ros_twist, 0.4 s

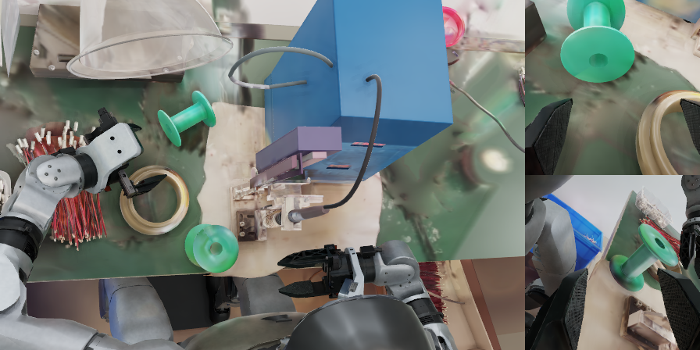R 88 -84 80, -4 97 -24, 79 18 58, 49. L 290 107 46, 30 -81 -50, -91 -41 12, 79. Camera 143 191 852, 13 -31 -94, -7 -95 30

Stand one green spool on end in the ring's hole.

right_twist: {linear: {x: 0.000, y: 0.000, z: 0.000}, angular: {x: 0.00, y: 0.00, z: 0.00}}
right_gripper: {position: 0.050}
left_twist: {linear: {x: 0.017, y: -0.001, z: -0.002}, angular: {x: -0.12, y: 0.00, z: 0.08}}
left_gripper: {position: 0.082}
